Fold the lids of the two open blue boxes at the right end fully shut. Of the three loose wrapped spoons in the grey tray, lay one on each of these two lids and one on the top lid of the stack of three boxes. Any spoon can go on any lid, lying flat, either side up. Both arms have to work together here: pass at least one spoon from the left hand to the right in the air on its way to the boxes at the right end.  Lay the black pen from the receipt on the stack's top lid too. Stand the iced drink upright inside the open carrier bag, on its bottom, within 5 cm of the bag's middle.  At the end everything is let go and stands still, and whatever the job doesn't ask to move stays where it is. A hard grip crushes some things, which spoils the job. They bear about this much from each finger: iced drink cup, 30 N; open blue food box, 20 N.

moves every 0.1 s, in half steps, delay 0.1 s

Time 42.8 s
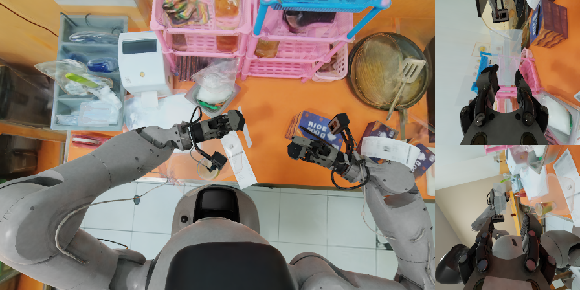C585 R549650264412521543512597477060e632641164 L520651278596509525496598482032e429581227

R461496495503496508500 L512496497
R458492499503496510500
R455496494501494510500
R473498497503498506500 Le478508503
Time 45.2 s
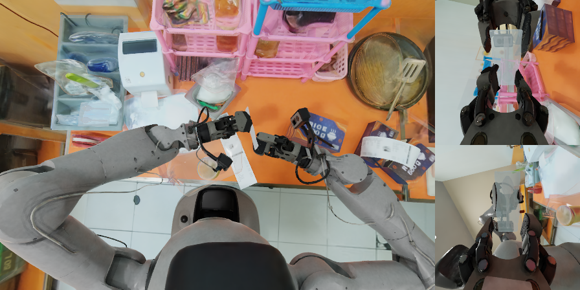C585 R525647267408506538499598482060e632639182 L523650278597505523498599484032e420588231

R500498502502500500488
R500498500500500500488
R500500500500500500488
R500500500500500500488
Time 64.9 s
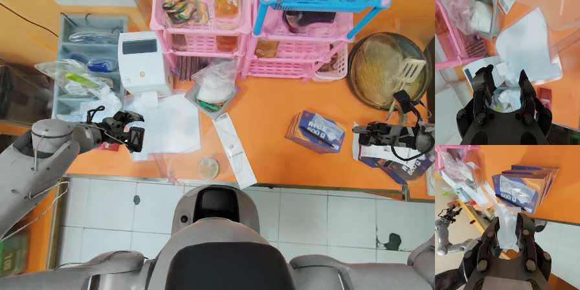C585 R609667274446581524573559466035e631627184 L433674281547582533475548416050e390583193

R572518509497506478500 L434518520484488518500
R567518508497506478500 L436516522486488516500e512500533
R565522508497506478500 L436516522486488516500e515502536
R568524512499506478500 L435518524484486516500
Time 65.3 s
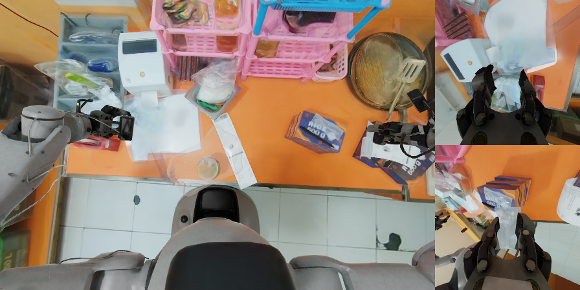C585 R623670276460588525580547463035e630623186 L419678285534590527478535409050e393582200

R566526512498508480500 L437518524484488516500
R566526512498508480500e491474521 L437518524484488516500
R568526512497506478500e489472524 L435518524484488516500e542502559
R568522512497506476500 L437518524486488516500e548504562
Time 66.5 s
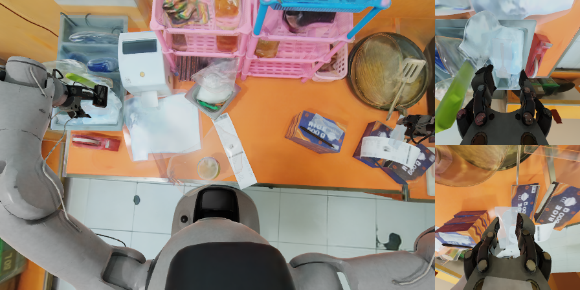C585 R662684285505597525586508450034e625617200 L380690299500600500498500400050e410595232

R547546502496502486500 L471532508e507540527
R545552502 L490512501e521514520
R538560501 L494500501
R532562500
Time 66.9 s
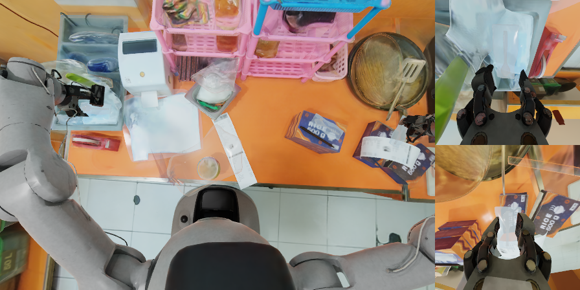C585 R671693286513596524586501449034e624621205 L375695300500600500499500400050e411602236

R524562497
R518554496 Le522504511
R512544497 Le526504513
R508526499 L496500497
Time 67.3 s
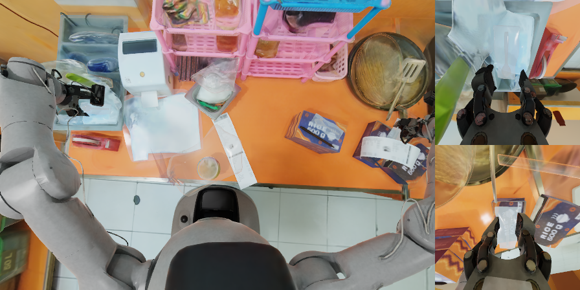C585 R675703286513596524586501449034e622626210 L375695301501600500499500400050e413603237

R506522499
R506522501
R506522499
R504518501 Le524508513
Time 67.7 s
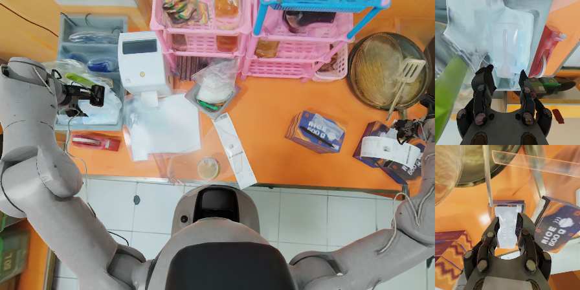C585 R677709285513596523586501449034e622630212 L375695300499600499499499400050e414603238

R504514501 Le526508515
R504512501 L493502495
R504512500
R502514500
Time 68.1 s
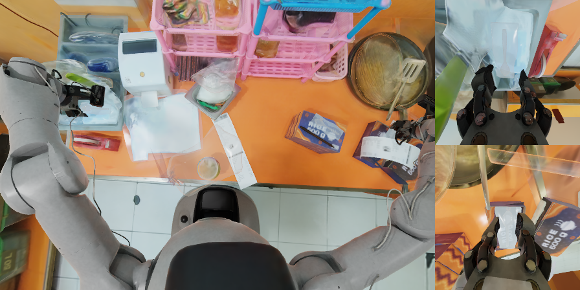C585 R678712285513596523586500449034e621633214 L375695300499600499498499400050e417604239

R502512502
R502506502 Le517508510
Le515508510
L496500499
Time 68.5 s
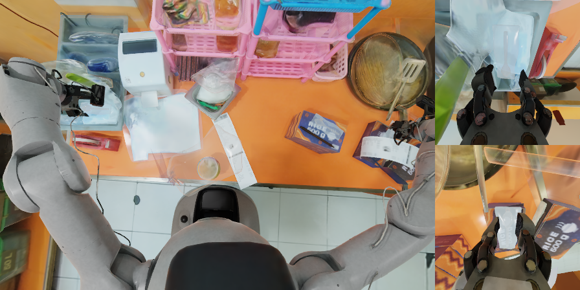C585 R678713286514596523586500449034e620634215 L375695300500600500498500400050e418604240

hold
hold
R484510486 L505510507500504498500
R468518472 L507520511500506498500
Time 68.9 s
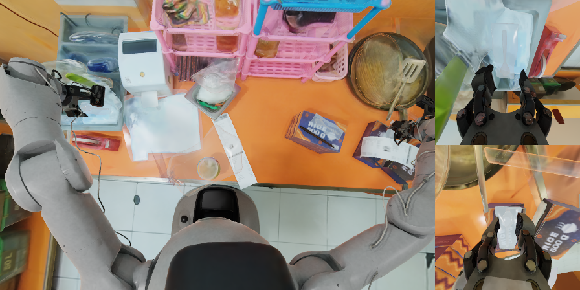C585 R678714285514596523586500449034e621634214 L375695300500600499498499400050e418605240

R475516479 L505524505
R491510493 L502520502
R502506498 L500514502
R503504496 L500510502e513508508
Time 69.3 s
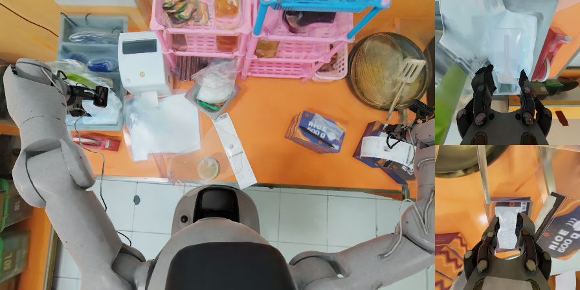C585 R674716283513596523586500449034e624630208 L376699301500600499496499400050e418608242

R504502498500502500518 L500506500502500500494e515506506
R502502498500502500518 L498502498500502502494
R502502498500500500512 L500500498500500502488
L500498500500500500488
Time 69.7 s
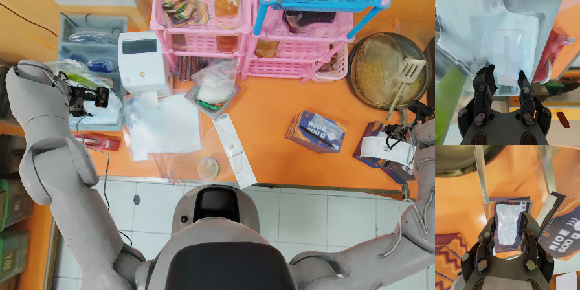C585 R674717282513596523586501449050e624630208 L376700301500600500496500400044e420609243

L500498502500500500488
L500500502500500500488
L500502500500500500488
L500500500500500500488
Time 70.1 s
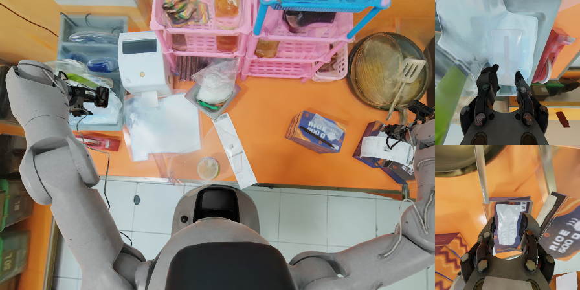C585 R674717282513596523586501449051e624630208 L376700302500600500496500400031e420609243

L500500500500500500494
L500500500500500500494
R508462513500500500509 L504458500500500500494
R517424526500500500509 L508418497500500500504
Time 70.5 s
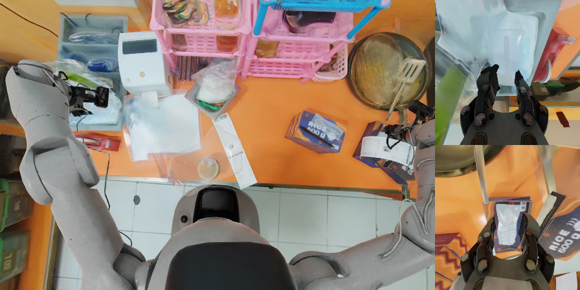C585 R675716282513596523586501449053e624630208 L376699301501600499496499400031e420608242

R506410530505498507505 L518422502506504497500
R492418519506498515500 L530452498509506493500
R491430507504498518500 L533470492509506491500
R484434504504498516500 L541470493511508491500
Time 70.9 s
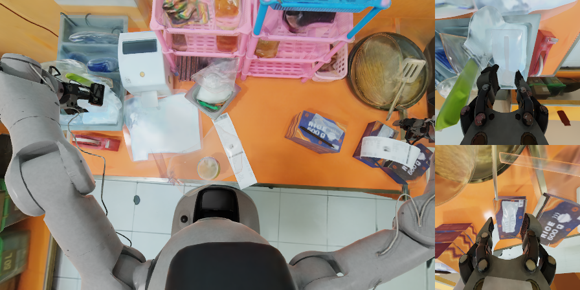C585 R675700285505597525586508450059e621628212 L380687300504600503493503400031e423599239

R476436501504498516500 L549470492511508489500
R474436503506496517500 L549472492511506489500
R464446499506496517500 L555476491513508488500
R455458492504498518500 L565476490514512486500
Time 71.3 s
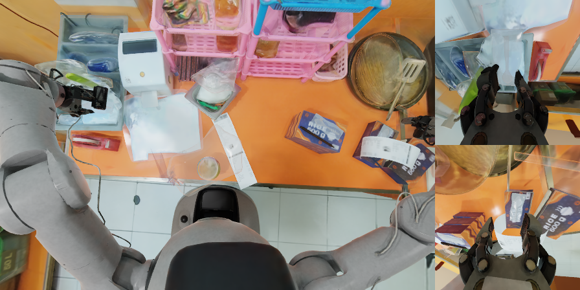C585 R670688285493596527586520452059e620627214 L389682299512599510487512401031e427589234

R450458488504496520500 L569474489514512486500
R445462483504496520500 L569476489514512486500
R437466480505496522500 L571480489516512484500
R443470481504496520500 L561482490514510484500
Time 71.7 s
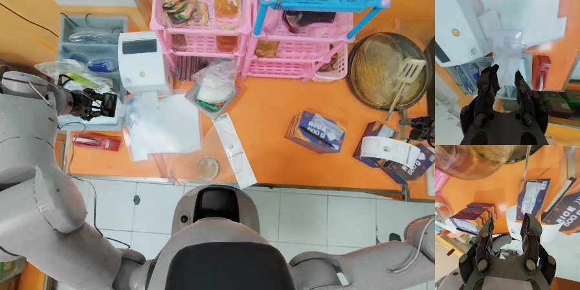C585 R661681282482594529583530454059e624621205 L402678297521596518481522404031e430582228

R445474481504496518500 L561482490512510486500
R437476478504496518500 L569482491514512486500e489470461
R435474478504496518500 L571484489514512486500e485472460
R435474478504496520500 L573482489516512484500
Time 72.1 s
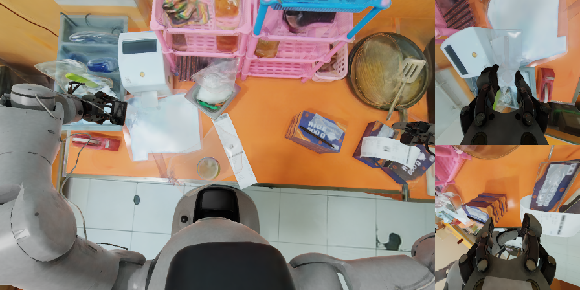C585 R648675277468590530579543457059e629621193 L416675295534590526476536410031e430575221

R435474478504496520500 L573482489516510484500
R437476478504496518500 L569482489514510484500
R435474482504496518500 L569482489514512484500
R433474482504494520500 L571482489514512484500
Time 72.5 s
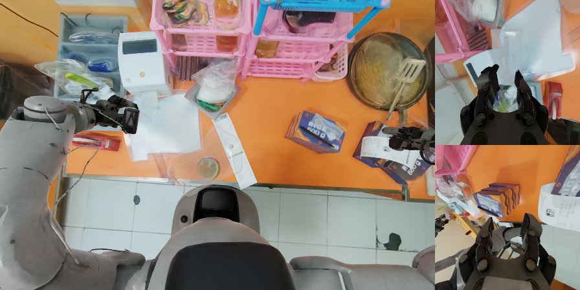C585 R635671273456584531574554460059e631624184 L431672293546582533473548417031e428571215

R433476482504494520500 L571482487514512486500e476488471
R435476484504496518500 L571482487514512486500e472490471
R432476486504496518500 L575480489514512482500
R432476486504496518500 L571482489514512484500
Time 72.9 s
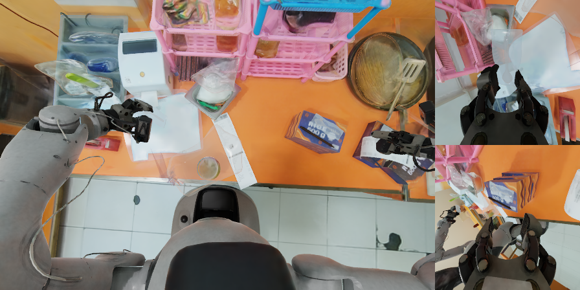C585 R622667269444577532567564463059e632627177 L445668290557573537472560425031e425569210

R430476489506496519500 L569484487514512486500
R429474493506496519500 L571482487514512484500
R433476492506496517500e495460478 L571482487514512484500e473504491
R436482490504496516500e494454481 L571484487514512486500e471506494
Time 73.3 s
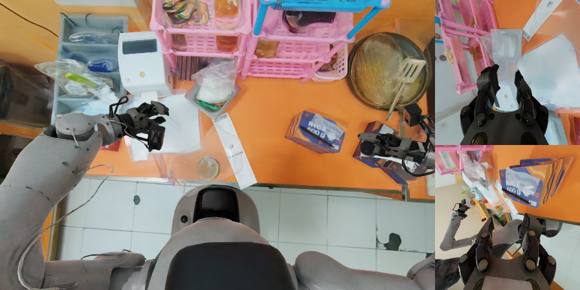C585 R607662268433566533557575467059e632629173 L459665288568562539473571435031e423569208

R438490488500496514500 L573482487514512484500
R436490490500496514500 L571482487514512484500
R435486492502496516500 L569484485512512486500
R433486494502496516500e495482493 L571486485512512486500
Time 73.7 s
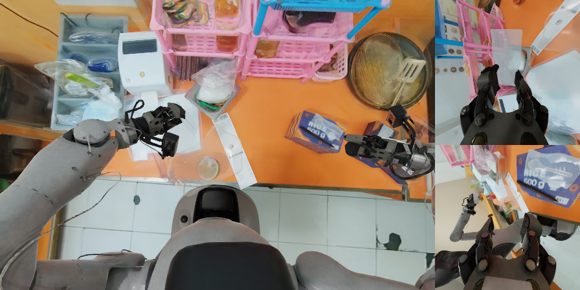C585 R594659266425557532549582470059e632624169 L474661286577550539475580445031e419571209

R433488494504496516500e495482495 L571486487514512484500e482516518
R433490492502496516500 L571486485512512484500e480518521
R433490492502496516500 L571484485512512484500
R431488495502496516500 L571484485514512486500
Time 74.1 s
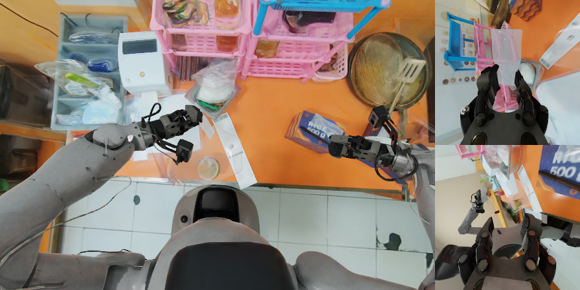C585 R580657266417546532539588472059e631622169 L488658284585538537480588456031e417573213

R429488495502494518500 L569488485512512486500
R429486495502494518500 L570488483512514486500
R429486495504496518500e501502508 L571486487514514486500
R431486493504496518500e501500508 L571486487514512486500e502528536
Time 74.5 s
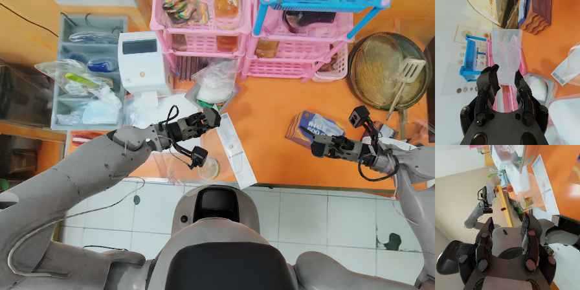C585 R566654265411535531528593475059e632625170 L502655281591525533486594467031e419577219

R432492490502494516500 L569486487514512486500e503530538
R429488493502494518500 L569482487514512484500
R427484495502496520500 L569486487512512486500
R429484493502496520500 L571488485512514486500
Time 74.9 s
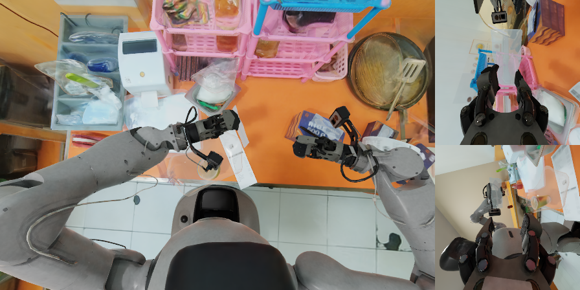C585 R552652265407523530517596478059e632629172 L516651279596512527494598479031e421582226

R457490493501496512500 L541492493509508491500e497528525
R463490495503496510500 L514500498e479520511
R457488497503498510500 L500494504
R455490494501496512500 L500496502
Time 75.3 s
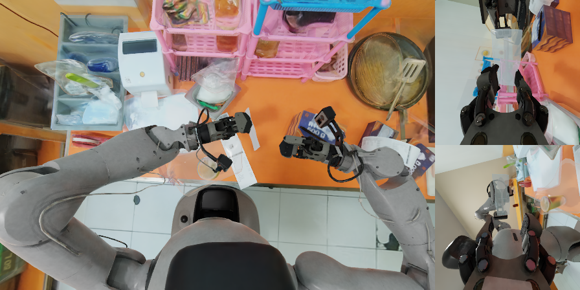C585 R543650264405514529508598480059e633635175 L523651277597506523498599484031e422587230

R473494495501496506500
R479494497500498504500 Le478510501
R478492499503498506500 Le474512501
R477492497503498506500 L500496502
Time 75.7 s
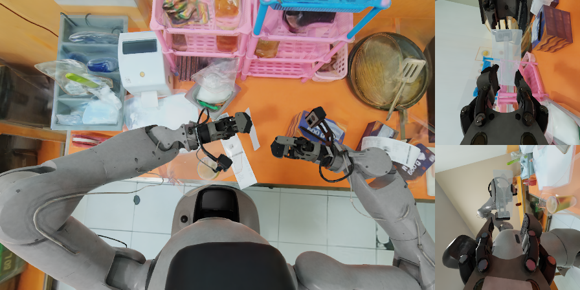C585 R537649264404509527504598480059e633641177 L523651277597506523498599484031e421587231

R481492496501498506500
R483494496e497528506
R486496498500498504500e497528506 Le476514501
R486496498 Le472516501
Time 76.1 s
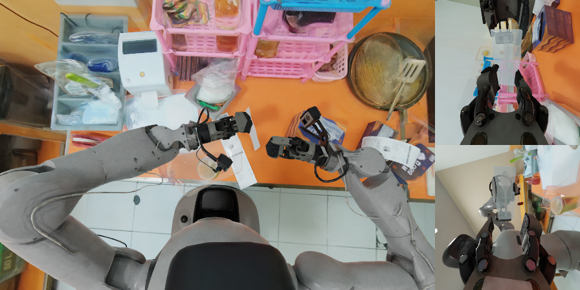C585 R534648264404506526501598481059e632645178 L523650277597506523498599484031e420588231

R486496498500500504500
R488496498
R494498497
hold
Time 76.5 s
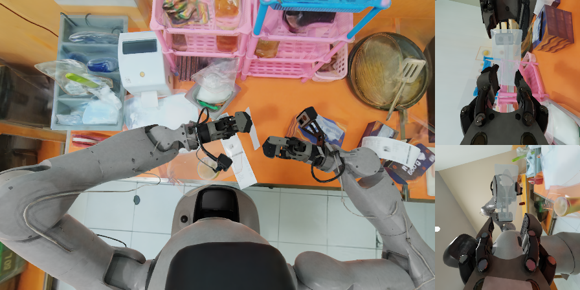C585 R532647264404504527499598481059e632648179 L523650277597505523499599484031e417590231

hold
hold
hold
hold
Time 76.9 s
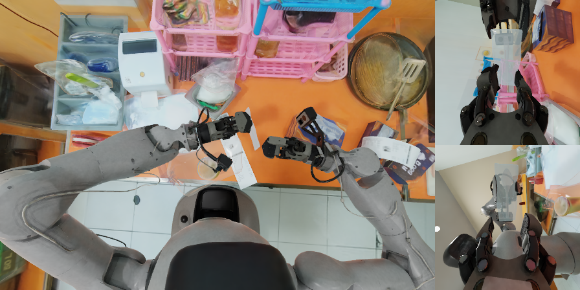C585 R532647263404503526498598481059e631649180 L523650277597505523498599484031e417590231

hold
R479498507
R457498513502500500500
R457492509
R468492506
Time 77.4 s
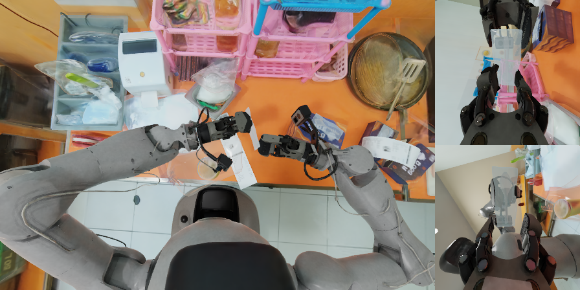C585 R528648265404505527500598481059e630654182 L523650277597505523498599484031e417590231

R484496502502498502494 Le486508500
R494496499500498500494 Le486508500
R498498500500500500488
R500498500500500500488
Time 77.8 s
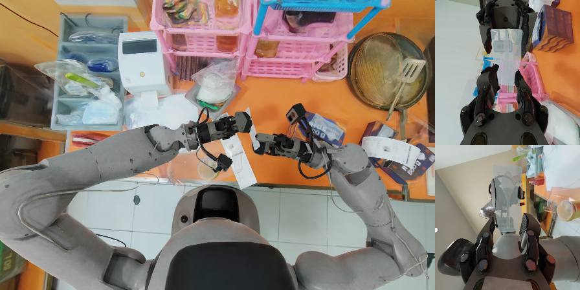C585 R524647266404504526499598482053e628659186 L523650277597505523498599484031e415591231

R500500500500500500488
R500500500500500500488e496510500
R500500500500500500488e496510500
R500498500500500502488
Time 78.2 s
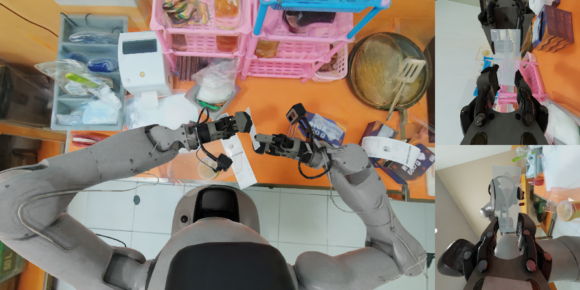C585 R524647266404505526500598482036e628659186 L523650277597505523498599484031e415591231

R500498500500500502488
R500498500500500500494
R500498500500500500494
R500498500500500500494 L500500498498500500525
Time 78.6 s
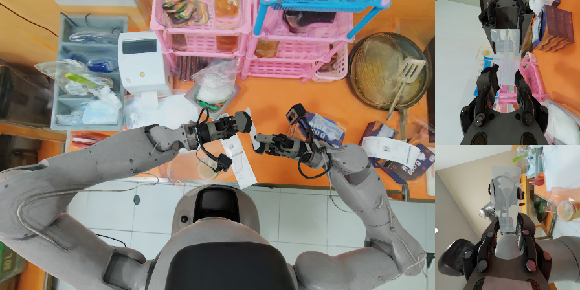C585 R524647266404504526499598482035e628660186 L523650277597505523498599484031e415591231

R500498500500500500504 L500500498498500500525
L500498500500500500516
hold
hold
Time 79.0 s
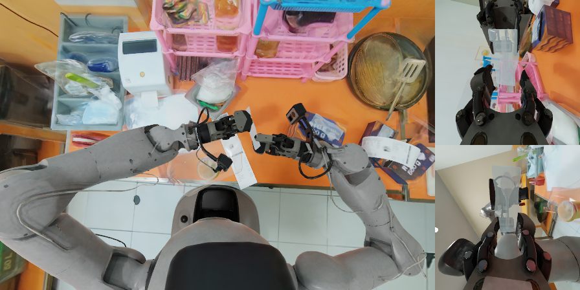C585 R524647266404504526499598482035e628659185 L523650277597506523498599483055e414591231

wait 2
R531506502499502494500 L475498493
R559510505499504488500 L450498488
R572512511498508484500 L440498489
R571516507498508482500 L440498489e439510467
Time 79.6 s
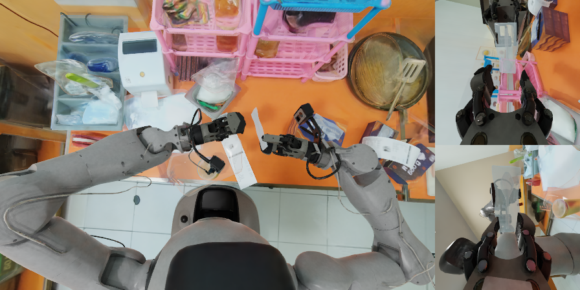C585 R531648266404509527504598481035e630652182 L517650276597506522498599484055e410591228

R575518505498508480500 L438498488e435514464
R573518505495510478500 L440496489
R575520505495510476500 L450496490
R577522500495510476500e482372472 L457498491
